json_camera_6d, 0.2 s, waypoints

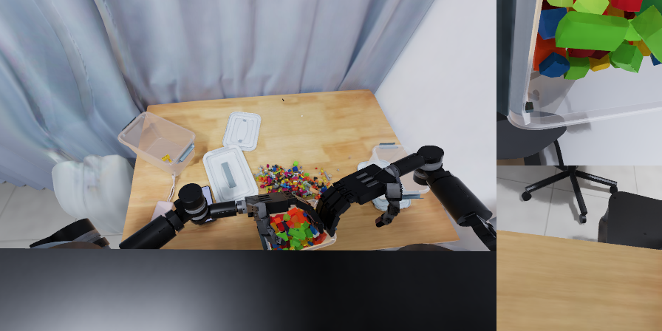R 395 190 728, -22 86 -46, -62 25 75, 108, tips -35 85 168, 41 202 221, 38 228 195, 39 245 162. L 130 236 701, 62 40 -67, -69 -13 -71, 108, tips -31 -93 164, 31 -208 206, 26 -232 180, 25 -251 149. Base. Camera 904, 0 -50 -86
{"right": {"position": [0.395, 0.190, 0.728], "rotation": [-0.754, -0.451, -0.477, -0.619, 0.246, 0.746], "gripper": 0.108, "thumb": [-0.035, 0.085, 0.168], "index": [0.041, 0.202, 0.221], "middle": [0.038, 0.228, 0.195], "ring": [0.039, 0.245, 0.162]}, "left": {"position": [0.130, 0.236, 0.701], "rotation": [0.375, -0.906, -0.194, -0.689, -0.133, -0.712], "gripper": 0.108, "thumb": [-0.031, -0.093, 0.164], "index": [0.031, -0.208, 0.206], "middle": [0.026, -0.232, 0.180], "ring": [0.025, -0.251, 0.149]}, "base": [0.000, 0.000, 0.000]}

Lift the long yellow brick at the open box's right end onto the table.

{"right": {"position": [0.394, 0.185, 0.726], "rotation": [-0.764, -0.476, -0.435, -0.606, 0.299, 0.737], "gripper": 0.108, "thumb": [-0.036, 0.084, 0.168], "index": [0.041, 0.202, 0.221], "middle": [0.038, 0.227, 0.195], "ring": [0.039, 0.245, 0.163]}, "left": {"position": [0.130, 0.236, 0.701], "rotation": [0.375, -0.906, -0.193, -0.689, -0.134, -0.712], "gripper": 0.108, "thumb": [-0.031, -0.092, 0.164], "index": [0.032, -0.208, 0.206], "middle": [0.026, -0.232, 0.180], "ring": [0.025, -0.251, 0.149]}, "base": [0.000, 0.000, 0.000]}
